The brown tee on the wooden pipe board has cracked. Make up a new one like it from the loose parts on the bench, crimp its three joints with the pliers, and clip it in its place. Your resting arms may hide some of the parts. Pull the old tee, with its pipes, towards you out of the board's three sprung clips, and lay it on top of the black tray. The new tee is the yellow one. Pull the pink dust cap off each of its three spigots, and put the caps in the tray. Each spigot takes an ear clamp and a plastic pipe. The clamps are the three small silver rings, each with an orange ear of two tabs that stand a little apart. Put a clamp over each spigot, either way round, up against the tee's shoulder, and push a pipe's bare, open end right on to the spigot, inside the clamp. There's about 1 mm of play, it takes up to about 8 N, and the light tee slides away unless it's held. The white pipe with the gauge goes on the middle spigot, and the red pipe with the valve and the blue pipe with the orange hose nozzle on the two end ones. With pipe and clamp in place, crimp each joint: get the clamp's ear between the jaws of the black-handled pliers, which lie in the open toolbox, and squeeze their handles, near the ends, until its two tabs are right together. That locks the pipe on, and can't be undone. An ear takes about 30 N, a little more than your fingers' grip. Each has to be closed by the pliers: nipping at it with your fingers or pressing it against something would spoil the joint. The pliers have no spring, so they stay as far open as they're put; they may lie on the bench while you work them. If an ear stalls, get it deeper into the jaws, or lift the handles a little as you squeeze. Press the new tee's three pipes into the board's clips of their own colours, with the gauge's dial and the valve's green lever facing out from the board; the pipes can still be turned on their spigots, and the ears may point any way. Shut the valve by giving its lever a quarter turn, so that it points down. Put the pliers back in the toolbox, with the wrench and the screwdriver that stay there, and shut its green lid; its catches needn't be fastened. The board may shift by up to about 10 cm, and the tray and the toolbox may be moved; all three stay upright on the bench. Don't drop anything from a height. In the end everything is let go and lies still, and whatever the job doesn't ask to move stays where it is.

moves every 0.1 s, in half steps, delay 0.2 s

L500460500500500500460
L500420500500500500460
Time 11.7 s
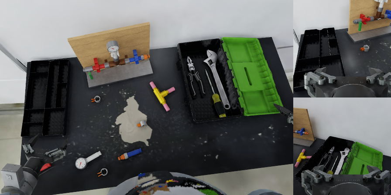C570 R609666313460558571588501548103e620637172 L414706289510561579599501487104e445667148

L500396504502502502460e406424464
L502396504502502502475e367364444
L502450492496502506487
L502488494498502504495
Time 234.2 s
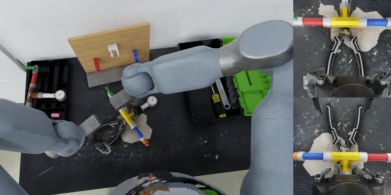C570 R482727311488599491440500580024e569604316 L458732291523596518561500420106e404577278

R492500494 L500512508
R492502494 L500510508
R494500494e488490499 L500510508
Re492488500 L500510508
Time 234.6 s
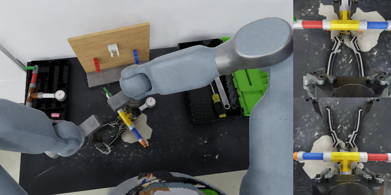C570 R481726311488599492439499580024e566601316 L458732291523596518561500421106e404577278

L500510508
L500510508
L500510508
L500510508
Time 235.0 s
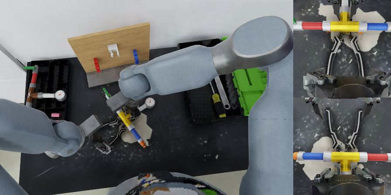C570 R481726310488599492440499580024e565601316 L458732291523596518561500421106e404576278

L500510508
L500510508
L500510508
L500510508
L500510508
L500510508
L500510508
L498510508500502500490
L498508506500502500490
L498506506500500500490
L500508506500500500481
L500504500500500500481e498504502
L500500500500500500481
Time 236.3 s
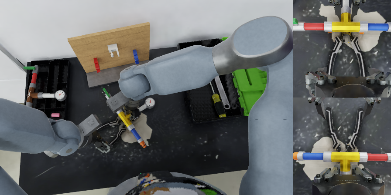C570 R481726310488599492440499580024e565601316 L457731291523596518560501420096e404575277

L500500500500500500481
L500500500500500500481
L507510508500500500481
L507508508500500500481
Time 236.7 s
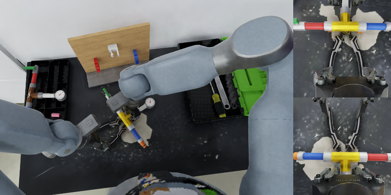C570 R481726310488599492440499580024e565601316 L457729290523596517560500420073e404573276

L505510512502500500516
L500500500500500500521
L500500500500500500518
L502502502500500500505
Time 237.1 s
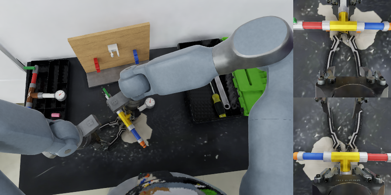C570 R481726310488599492440499580024e565601316 L457729288523596516560499420075e405573276

L500500506
L500500506
L501506512504500500524
L503512516504500498524
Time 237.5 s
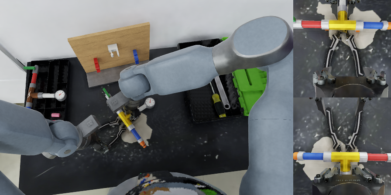C570 R481726310488599492440499580024e565601316 L457729288523596515560498420079e404573276

L503514516504500498517
L501508514502500500505
L501506512
L501508514502502500500
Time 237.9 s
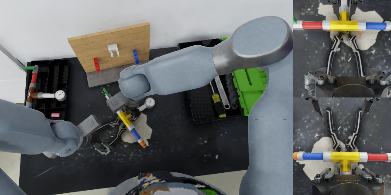C570 R481726310488599492440499580024e565601316 L457731290523596517560499420103e404575277

L501510512
L503510512504500498500
L503512516
L500500500500500500500
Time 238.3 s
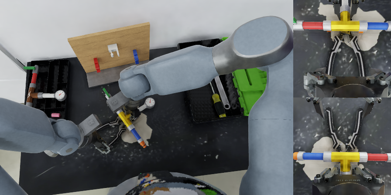C570 R481726310488599492440499580024e565601316 L457732290523596517560500420105e405576278

L500500500500500500500
L504498502
L502502504
hold
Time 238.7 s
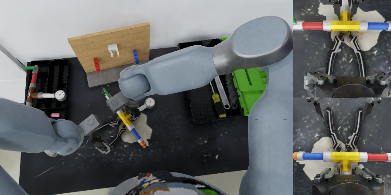C570 R481726310488599492440499580024e565601316 L458732291523596517560500420104e405576278

hold
L501500508
L501500512502498498500
L499500510
L500500504
L500506502
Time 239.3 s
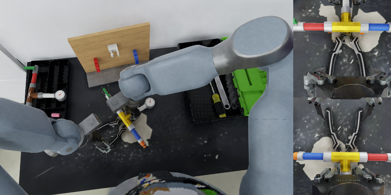C570 R481726310488599492440499580024e565601316 L458732292524595518560500420104e404576278

L500510502
L498512504
L500506506
L500502506
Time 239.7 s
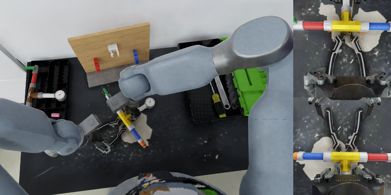C570 R481726310488599492440499580024e565601316 L458733291524595518561499420104e404577278

L502500504
L500500504
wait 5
L500500502502500500490
L500498500502500500490
L498496496500500500481
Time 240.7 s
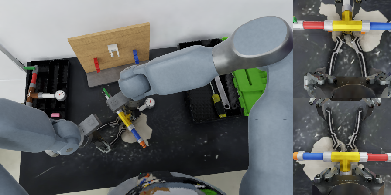C570 R481726310488599492440499580024e565601316 L458734292524595518560500420103e404578278

L496496498500500500481
L498498498500500500481
L498498496498500500481
L498498496498500500481
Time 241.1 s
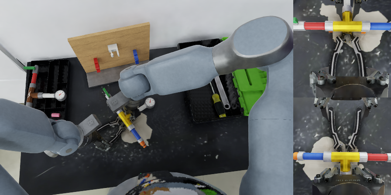C570 R481726310488599492440499580024e565600316 L457733292524595519560501420086e404577278

L498498496500500500481
L498498496500500500481
L498498494500500500481
L498498494498500500481
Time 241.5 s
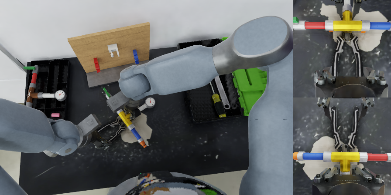C570 R481726311488599492440499580024e565600316 L457733292524595519560501420074e404577278

L498500494498500500481
L500500496500500498490
L500500496500500498490
L500500496498500500490
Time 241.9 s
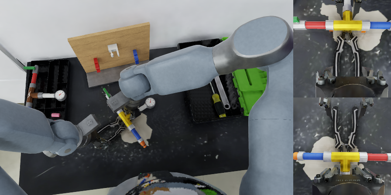C570 R481726310488599492440499580024e565601316 L457732292524595519560501420070e404577277

hold
L500500496
hold
L500500496
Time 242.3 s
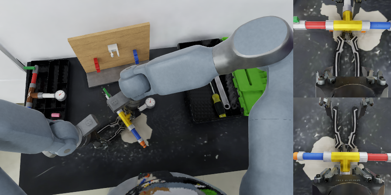C570 R481726310488599492440499580024e565601316 L457732292524595519560501420070e403577277

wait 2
L500500498500500500514
L500500498500500500511
L502500498500500500508
hold
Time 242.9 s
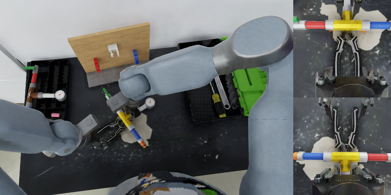C570 R481726310488599492440499580024e565601316 L457732291524595518560500420075e404576277

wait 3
L506480502
L510462503
L508470504
L504490502
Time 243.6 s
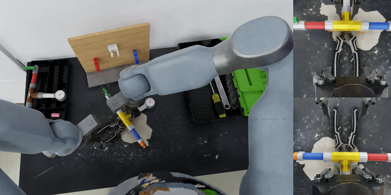C570 R481726310488599492440499580024e565601316 L457730291524595518560500420079e404575276

hold
hold
L500500500500498500460
L500500500500498500460
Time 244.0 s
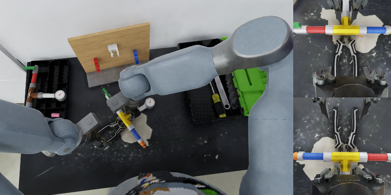C570 R481726310488599492440499580024e565601316 L458728291524595518560500420079e404572275

L500500500500500500460
L500500500500500500473
L500500502500500500484
L500500502500500500493
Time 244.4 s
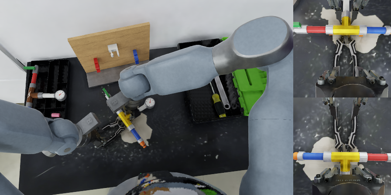C570 R481726310488599492440499580024e565601316 L458728291524595518561500420034e404572275

hold
hold
hold
hold
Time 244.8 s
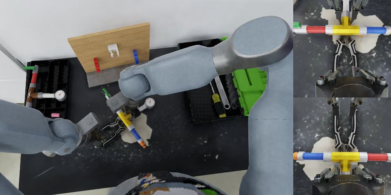C570 R481726310488599492440499580024e565601316 L458728291524595518561500420024e404573275

L500506502
L498510504
L498512504
L498512506
L500512506
L500512506
